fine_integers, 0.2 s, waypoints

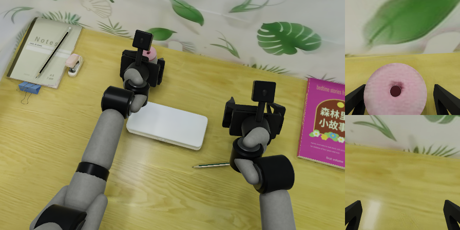R 534 -159 109, 83 8 -55, 10 -99 1, 84. L 652 121 31, 82 -9 -56, -12 -99 0, 68. Camera 209 -34 804, 35 7 -94, 20 -98 0
53417,-15878,10915,-27293,-1449,-14653,8371,65206,12072,3118,27276,-1603,14440,6752

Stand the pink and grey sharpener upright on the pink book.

53421,-15896,10926,-27295,-1448,-14651,8492,65200,12144,3047,27235,-1431,14516,4817
